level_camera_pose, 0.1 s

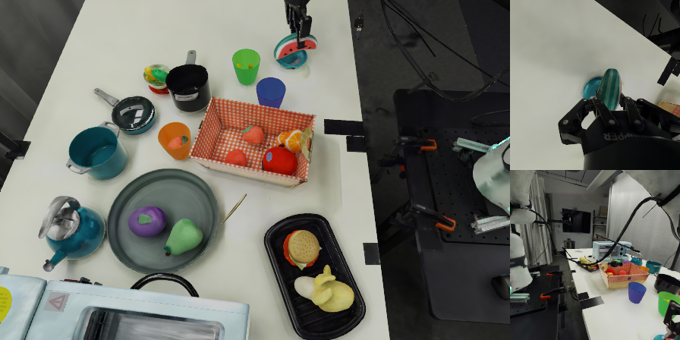R 125 676 775, 10 96 -26, 28 -28 -92, 44. Camera 739, 0 89 46, 100 0 0
R531669444510596474528472408044

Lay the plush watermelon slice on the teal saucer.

R529671444508596474528473408004
